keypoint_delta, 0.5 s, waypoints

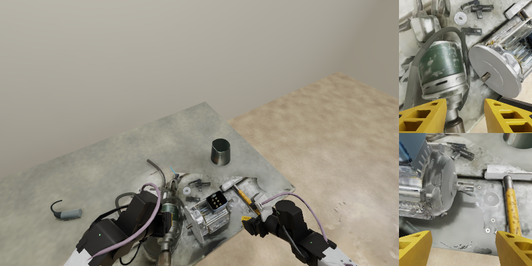R 203 744 294, -53 61 60, 77 4 64, 57. L -113 661 245, 29 81 51, 96 -26 -13, 33. Camera 874, 1 72 69, 100 -2 0

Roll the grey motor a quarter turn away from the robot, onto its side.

R455500448471447525518444547 L538538473490496510530490503
